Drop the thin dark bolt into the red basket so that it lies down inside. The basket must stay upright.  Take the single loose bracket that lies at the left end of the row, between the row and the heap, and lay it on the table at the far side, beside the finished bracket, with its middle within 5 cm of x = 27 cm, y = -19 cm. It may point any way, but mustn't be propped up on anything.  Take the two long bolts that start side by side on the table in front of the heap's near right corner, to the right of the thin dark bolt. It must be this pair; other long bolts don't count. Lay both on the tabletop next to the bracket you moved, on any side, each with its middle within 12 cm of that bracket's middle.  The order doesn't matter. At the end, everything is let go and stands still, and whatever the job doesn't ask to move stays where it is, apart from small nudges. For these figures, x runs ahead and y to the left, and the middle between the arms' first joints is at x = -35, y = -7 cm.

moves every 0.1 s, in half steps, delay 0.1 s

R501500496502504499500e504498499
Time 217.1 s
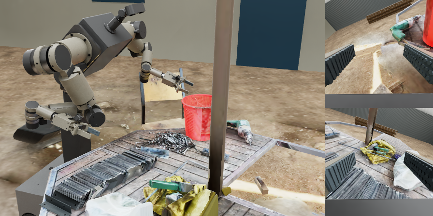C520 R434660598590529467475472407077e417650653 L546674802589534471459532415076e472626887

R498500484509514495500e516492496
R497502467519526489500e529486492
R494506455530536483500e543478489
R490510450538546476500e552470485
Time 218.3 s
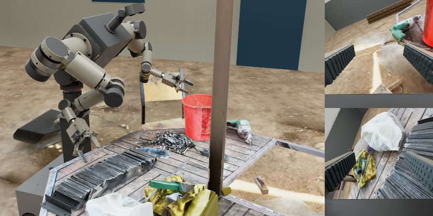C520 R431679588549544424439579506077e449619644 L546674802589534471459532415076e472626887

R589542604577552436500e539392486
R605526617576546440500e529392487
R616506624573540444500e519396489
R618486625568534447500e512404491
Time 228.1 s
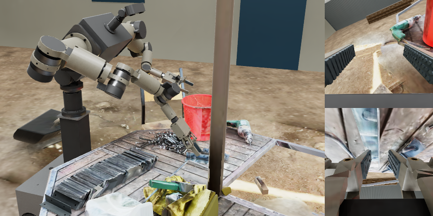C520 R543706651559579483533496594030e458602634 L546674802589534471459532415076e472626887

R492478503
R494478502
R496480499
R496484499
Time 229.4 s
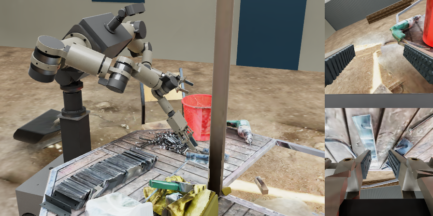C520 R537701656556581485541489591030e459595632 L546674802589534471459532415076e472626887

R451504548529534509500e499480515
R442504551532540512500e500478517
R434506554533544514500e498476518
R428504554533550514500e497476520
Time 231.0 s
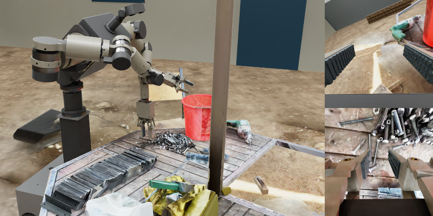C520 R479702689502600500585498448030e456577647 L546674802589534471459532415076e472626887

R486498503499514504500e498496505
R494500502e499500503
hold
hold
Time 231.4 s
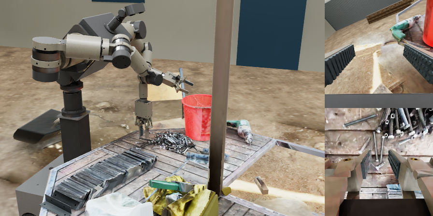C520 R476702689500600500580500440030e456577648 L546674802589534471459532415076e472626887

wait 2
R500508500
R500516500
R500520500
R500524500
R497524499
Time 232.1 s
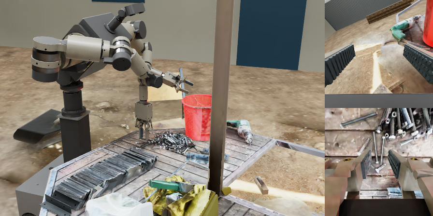C520 R476705689500600500580500440030e456579649 L546674802589534471459532415076e472626887

R497524499
R500524500e505530492
R498526501e505532490
R497522503
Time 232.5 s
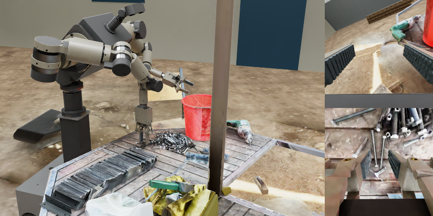C520 R476710689500600500580500440030e456585648 L546674802589534471459532415076e472626887

R500520500
R500514500
R500510500
R500506500499502498470
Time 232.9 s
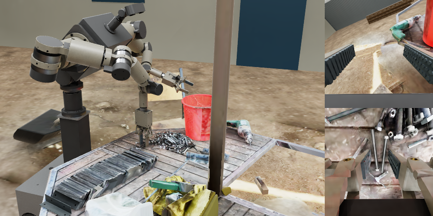C520 R476714689500600500580500440030e456588648 L546674802589534471459532415076e472626887

R499502498500502500470
R499500498500500500481e503506490
R500500500500500500484
R499500503500500500484
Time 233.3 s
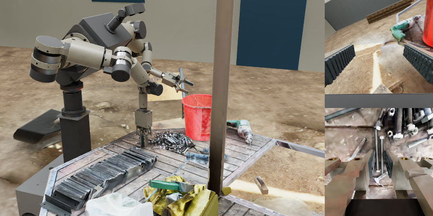C520 R476714689500600500579500439017e457589648 L546674802589534471459532415076e472626887

R500500500500500500484
R500492500
R500484500
R502478499
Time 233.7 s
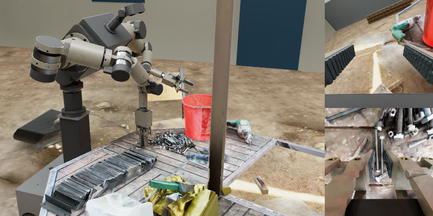C520 R476713689500600500580500439017e457588647 L546674802589534471459532415076e472626887

R502476499
R500474500
R500474500
R502474499e503488486
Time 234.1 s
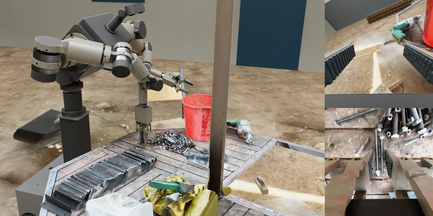C520 R476708689500600500579500439017e457584646 L546674802589534471459532415076e472626887

R502474499e505490483
R501476502
R501476502
R503478501
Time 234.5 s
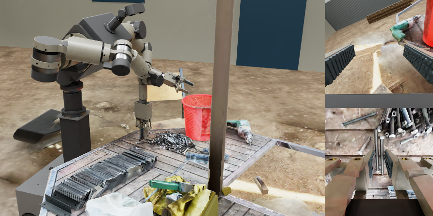C520 R476703689500600500579500439017e457581644 L546674802589534471459532415076e472626887

R502482499
R502490499
hold
hold
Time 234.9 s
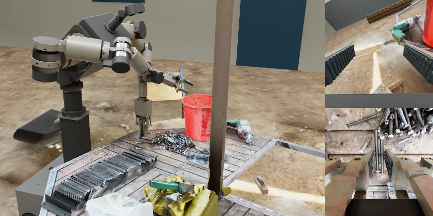C520 R476700689500600500579500439017e457578644 L546674802589534471459532415076e472626887

hold
R515500499501496497490e502504493
R553498487503490490490e505512479
R598498466503484484490e510522462
R630500437499480479490e511534449
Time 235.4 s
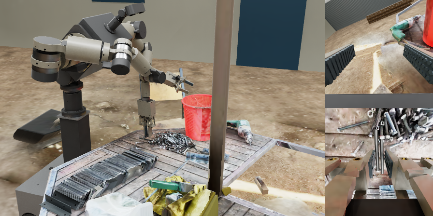C520 R485700687505600501583496444017e458580640 L546674802589534471459532415076e472626887

R640504404492482479490e510540441
R629510374487484481490e506542440
R607514361484488485490e503538444
R576514374484492491490e501532455
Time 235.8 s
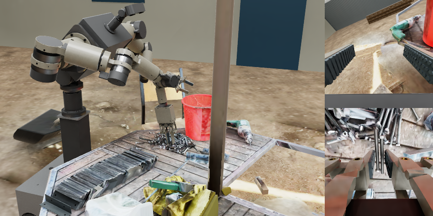C520 R513701664520598495588480458017e460587629 L546674802589534471459532415076e472626887

R538512418490496495490e499520473
R512506468e498508490
R502502493
hold
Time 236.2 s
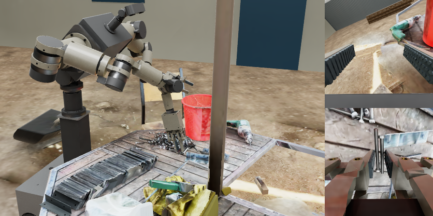C520 R520702650524597490589474461017e460591623 L546674802589534471459532415076e472626887

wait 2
R500508500
R500516500
R500522500
R500524500
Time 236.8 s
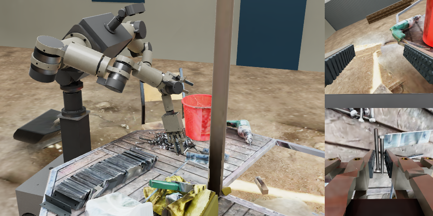C520 R521705650524597490589474461017e460593624 L546674802589534471459532415076e472626887

R500524500
R500526500
R500524500
R500520500
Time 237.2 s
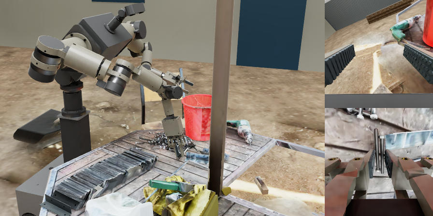C520 R521710650524597490589474461017e459597625 L546674802589534471459532415076e472626887

R500514500
R500510500
R500506500500500500514
R500502500500500500508
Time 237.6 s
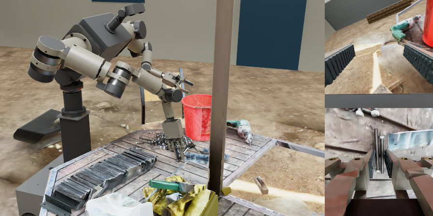C520 R521713650524597490589474461017e459599626 L546674802589534471459532415076e472626887

R500500500500500500506
hold
hold
hold
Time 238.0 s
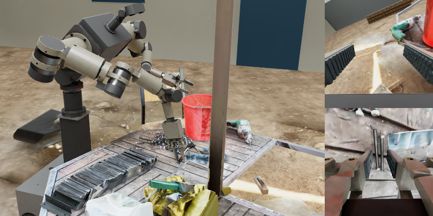C520 R521713650524597490589474461025e459599626 L546674802589534471459532415076e472626887

R500492500
R500482500
R500476500
R500474500
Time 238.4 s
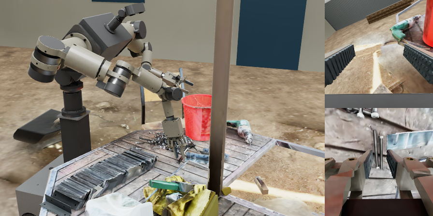C520 R521710650524597490589474462025e459597626 L546674802589534471459532415076e472626887

R497474499500500500509
R496474499500500500509
R494474500498500501507
R494474502
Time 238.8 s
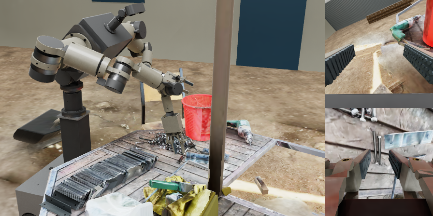C520 R520705650523597490589475462033e460593624 L546674802589534471459532415076e472626887

R494474502
R494474500
R494478500
R496482501
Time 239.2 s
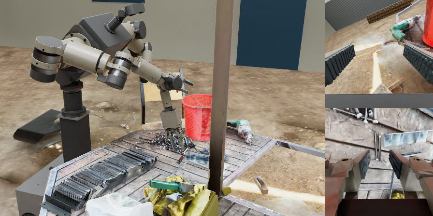C520 R518699651523597490589475462033e460588623 L546674802589534471459532415076e472626887

R498490501
hold
hold
hold
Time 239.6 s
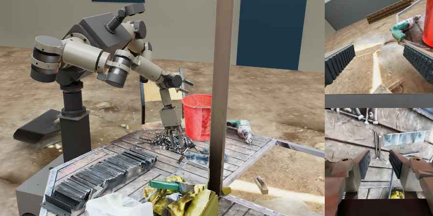C520 R518698651523597490589475462033e460586622 L546674802589534471459532415076e472627886

L501502497496496501500e501506496
L506508493488488507500e503524484
L507518485478480515500e505544468
L502530471468472522500e509562448
L492542456462466531500e512576428
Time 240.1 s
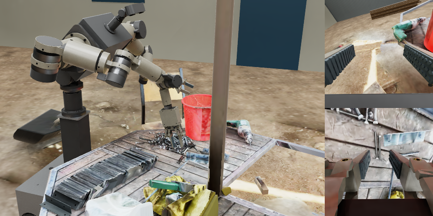C520 R518698651523597489589474462033e460586622 L547677800589539477468518407076e473633880

L477552438461464538500e513580408
L455556417463468543500e514578393
L433554397465474549500e514570382
L414546382469480550500e513558374
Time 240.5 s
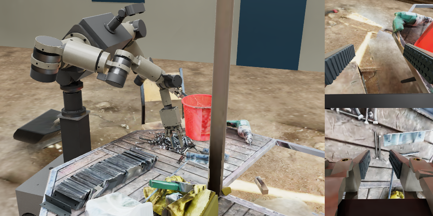C520 R518698651523597489589475462033e460586622 L539689786579560486493485401076e476649861

L399530375475488549500e510544371
L390514378480496545500e506530376
L394500392487502539500e504518390
L406490413492506531500e502508406
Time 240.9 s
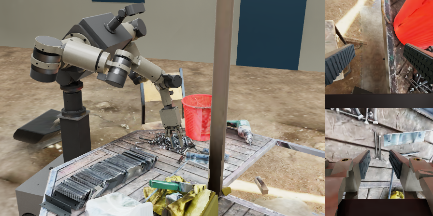C520 R518698651523597489589475462033e460586622 L517695761554582480510470405076e477658836

L428486437495506521500e500502430
L457490465496504512500e500500460
L484494487e499500485
hold
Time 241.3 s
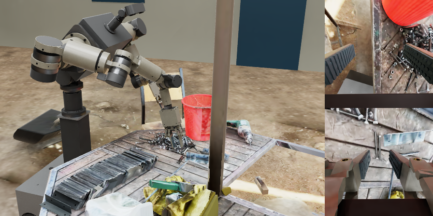C520 R518698651523597489589475462033e460586622 L504693750542588475511468406076e478659823

hold
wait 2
L497504492503502501500e504498492
L490512474506510504500e509496478
L480522452508518505500e517490460
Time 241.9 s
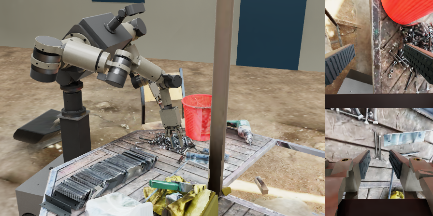C520 R518698651523597489589475462033e460586622 L503694748540588476509470405076e478658820

L470530436512524509500e524484442
L464534424517530511500e527476428
L458534420519532512500e529468415
L455532423520532514500e527460411
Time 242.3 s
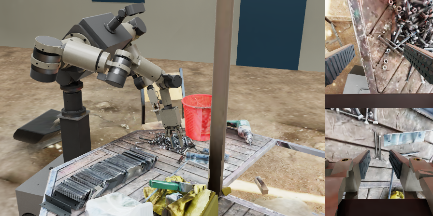C520 R518698651523597489589475462033e460586622 L496701734528594479492480402076e483654808

L456526427520530514500e524450408
L457516435520526514500e520444408
L460508442520522514500e513438412
L464500449518516515500e507438419
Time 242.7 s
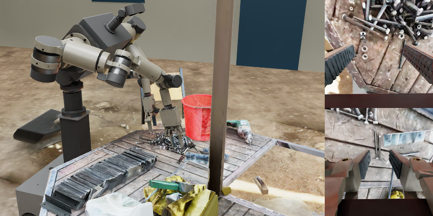C520 R518698651523597489589475462033e460586622 L485707719513599489472493404076e487644789

L467492457513512512500e502440429
L471488462510508511500e498446443
L480486469507506508500e494454453
L485488478504502505500e495468468
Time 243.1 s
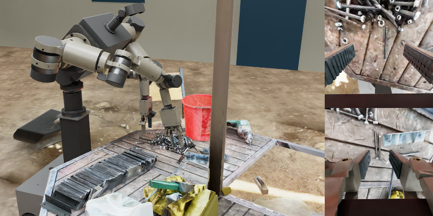C520 R518698651523597489589475462033e460586622 L478706711502600499465499406076e488632775

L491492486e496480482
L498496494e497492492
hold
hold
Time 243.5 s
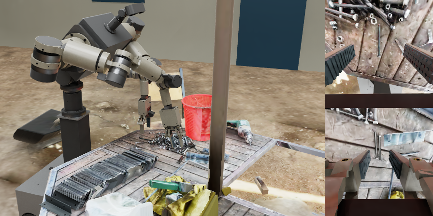C520 R518698651523597489589475462033e460586622 L477704708501600500464500407076e487628771

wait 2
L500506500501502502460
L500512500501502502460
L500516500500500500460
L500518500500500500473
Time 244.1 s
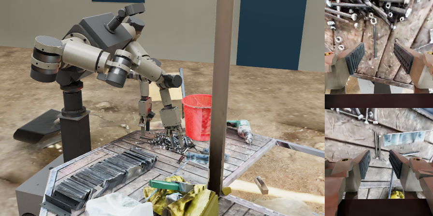C520 R518698651523597489589475462033e460586622 L477706708500600500464500407042e487628771

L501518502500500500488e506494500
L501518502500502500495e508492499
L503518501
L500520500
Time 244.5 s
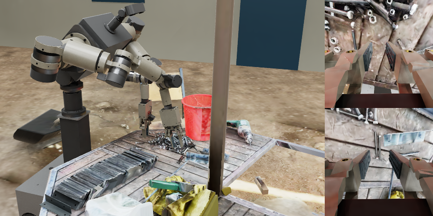C520 R518698651523597489589475462033e460586622 L477710708500600500463500407023e487628771

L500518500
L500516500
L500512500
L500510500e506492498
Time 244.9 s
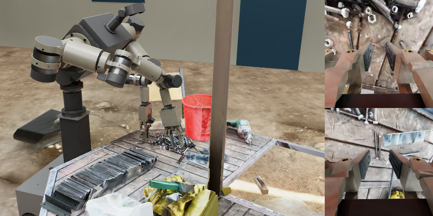C520 R518698651523597489589475462033e460586622 L477714708500600500463500407023e486629771

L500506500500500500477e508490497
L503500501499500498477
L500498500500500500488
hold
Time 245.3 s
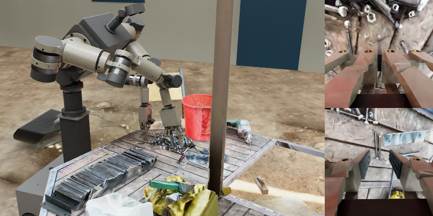C520 R518698651523597489589475462033e460586622 L477714708500600500463500407000e487628771

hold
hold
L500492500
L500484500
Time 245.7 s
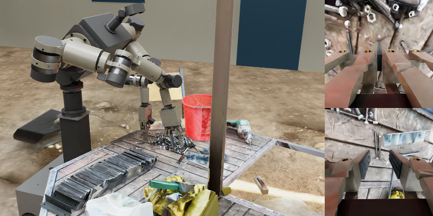C520 R518698651523597489589475462033e460586622 L477714708500600500463500407000e487628771

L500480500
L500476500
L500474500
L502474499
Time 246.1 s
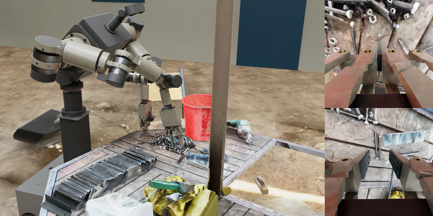C520 R518698651523597489589475462033e460586622 L476710708500600500463500407000e489626771

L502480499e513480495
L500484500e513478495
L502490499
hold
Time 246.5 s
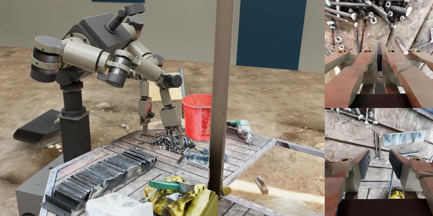C520 R518698651523597489589475462033e460586622 L476706708500600500463500407000e491623770

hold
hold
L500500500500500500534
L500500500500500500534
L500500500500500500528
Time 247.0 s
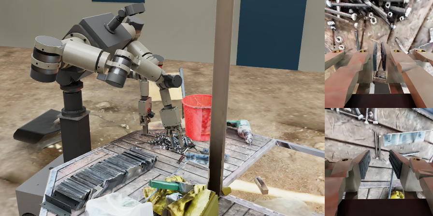C520 R518698651523597489589475462033e460586622 L476705708500600500463500407016e491623770

L500500500500500500509
hold
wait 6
L502502516e507512512
L507502553503504501500e523538545
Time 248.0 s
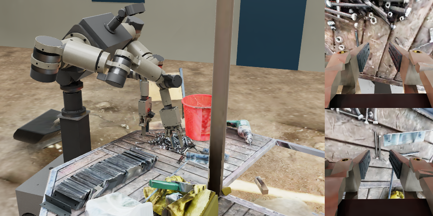C520 R518698651523597489589475462033e460586622 L477705709500600500463500407034e492624772

L511500577501506502500e529554568
L512500562e522546560
L506500528e508520527
L499500504
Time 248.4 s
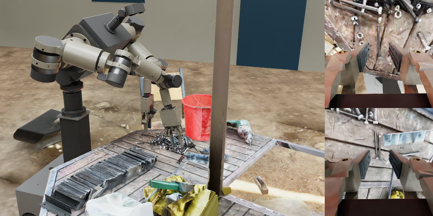C520 R518698651523597489589475462033e460586622 L479705721500600500460500408034e496632782

hold
hold
hold
L500508500499500498489
L500514500499500498489
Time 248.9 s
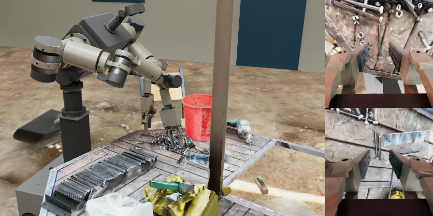C520 R518698651523597489589475462033e460586622 L479706721500600500460500408032e496633782

L498520501500500500492
L498522501
L500522500
L500522500
